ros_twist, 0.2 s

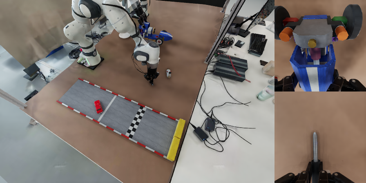R 611 -483 16, 6 -6 -100, 68 73 0, 18. L 301 8 194, 50 5 -86, -7 100 1, 65. Camera 846 -1128 869, -28 48 -83, 87 49 -2

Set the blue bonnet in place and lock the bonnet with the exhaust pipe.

right_twist: {linear: {x: 0.000, y: 0.000, z: 0.000}, angular: {x: 0.00, y: 0.00, z: 0.00}}
right_gripper: {position: 0.000}
left_twist: {linear: {x: 0.002, y: 0.011, z: -0.019}, angular: {x: 0.01, y: 0.00, z: 0.03}}
left_gripper: {position: 0.026}
